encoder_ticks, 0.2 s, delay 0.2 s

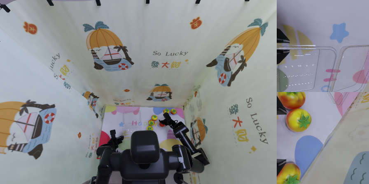R joints 18 -41 12 -117 -21 43 14, 384 -234 113, 55 37 -75, 58 -81 2, 80. L joints 47 17 10 -124 42 53 -1, 200 218 52, 43 -36 -82, 2 -91 41, 12. Camera 55 16 1454, 44 1 -90, -3 -100 -2
2252,1584,2188,720,1806,2542,2211,80,2580,2244,2158,636,2529,2657,2032,12

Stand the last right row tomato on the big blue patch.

2474,1708,2129,935,1875,1935,2179,88,2580,2244,2158,636,2529,2656,2032,3
